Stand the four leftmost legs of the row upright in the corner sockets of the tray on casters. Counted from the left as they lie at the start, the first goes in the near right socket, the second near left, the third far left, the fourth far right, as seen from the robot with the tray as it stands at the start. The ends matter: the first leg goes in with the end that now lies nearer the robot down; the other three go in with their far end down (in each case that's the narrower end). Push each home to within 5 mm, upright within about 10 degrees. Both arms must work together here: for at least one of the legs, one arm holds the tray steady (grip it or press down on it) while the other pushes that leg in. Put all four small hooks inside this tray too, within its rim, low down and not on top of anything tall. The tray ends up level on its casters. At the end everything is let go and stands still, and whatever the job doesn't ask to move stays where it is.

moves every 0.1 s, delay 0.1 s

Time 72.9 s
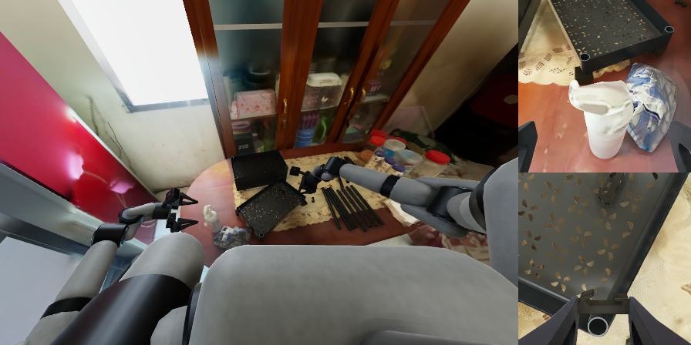C546 R551647366469594513541501591032e599561290 L438628326583550525529500404089e424584228

R458498498500509501490
R467495501501505502490
R470494502501505502490
R471496502501508500490
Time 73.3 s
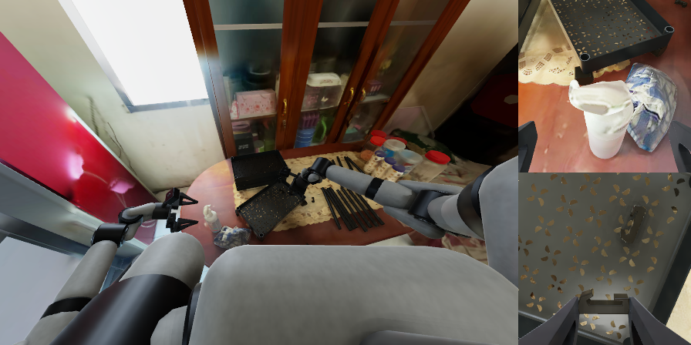C546 R539647364471594516550501587032e594566291 L438628326583550525529500404089e424584228

R459497500500509501490
R465496499500505503490
R471501501501505502490
R476507502501508500490
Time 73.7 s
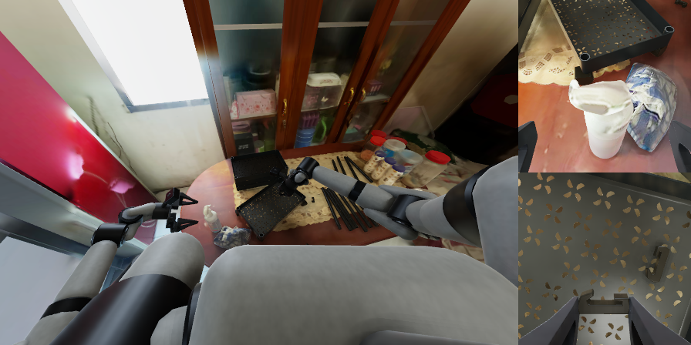C546 R528647364472594519558501581032e586573292 L438628326583550525529500404089e424584228

R469511499500507501490
R474508498499505501490
R489509502500503500490
R498511504
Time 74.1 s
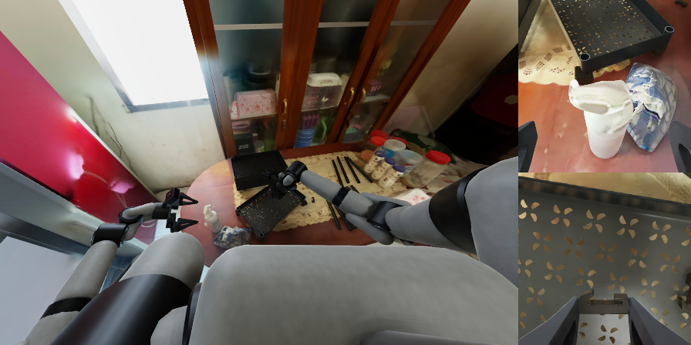C546 R518652363473594521564501577032e579579292 L438628326583550525529500404089e424584228

R500512504
R499510502
R497506503
R497505503
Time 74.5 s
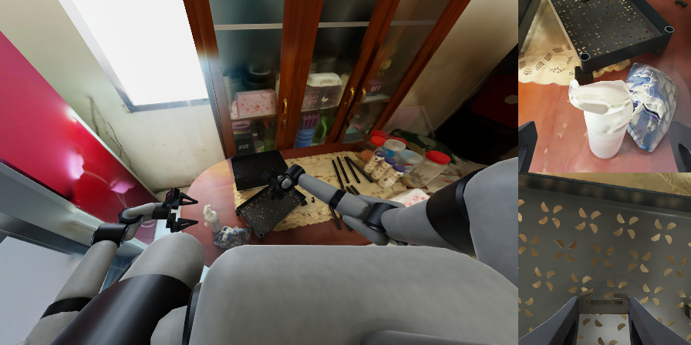C546 R518656363474594522565500576032e577581292 L438628326583550525529500404089e424584228

R498506502
R498507501
R498507501500501501490
R499504501
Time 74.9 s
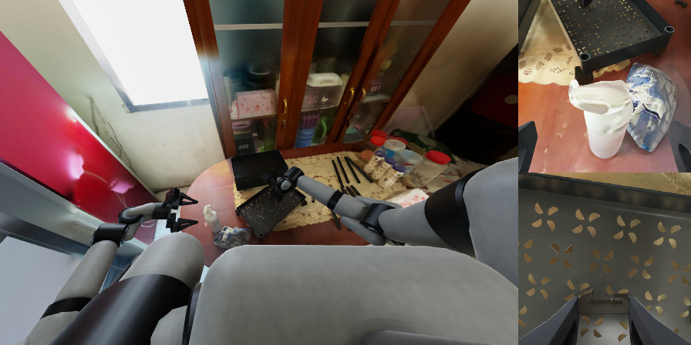C546 R518659363474594522565500576032e575581292 L438628326583550525529500404089e424584228

R499500502500500500514
R499498504500500500514
R500498504500500500511
R500497503
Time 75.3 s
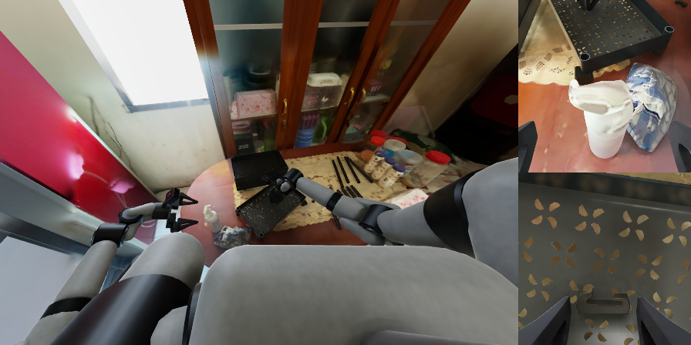C546 R518661363474594521566501576044e575582292 L438628326583550525529500404089e424584228

R499497503
R499498502
R499498502
R501498502
R501499502
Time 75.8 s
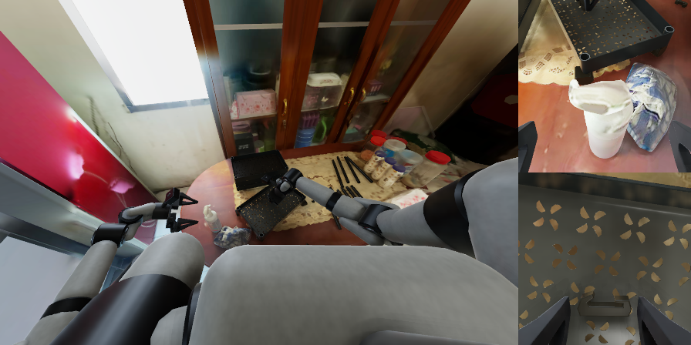C546 R518661363474594521565501576045e575582292 L438628326583550525529500404089e424584228

hold
hold
hold
hold
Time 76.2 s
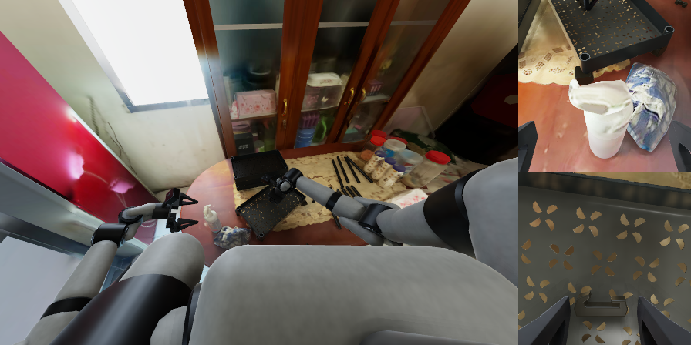C546 R518660363474594521565501576045e575582292 L438628326583550525529500404089e424584228

R500486499
R500473499
R509463488501498500506
R521464477502496499506
R529483467500495498500
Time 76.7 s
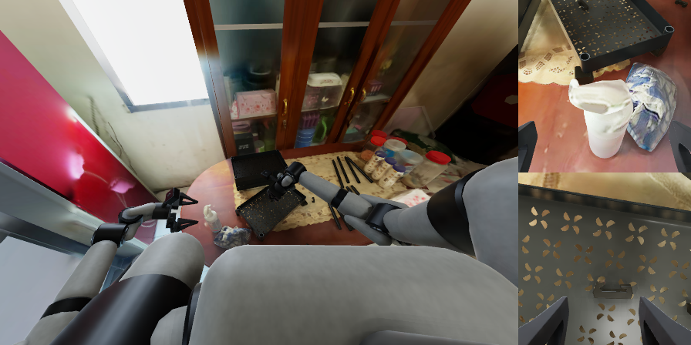C546 R517649361471593522563502577048e580580291 L438628326583550525529500404089e424584228

R530499465499496498500
R527507461498495498500
R517505474499497499500
R516502476500497499500
